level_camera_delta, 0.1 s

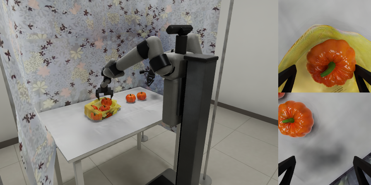R 89 490 1576, -24 97 2, 9 0 100, 89. L -274 549 1357, -5 95 30, 99 1 13, 89. Camera 616, 0 34 94, 100 0 0

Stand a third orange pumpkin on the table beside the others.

R500500500500500500501 L505520503501500498501
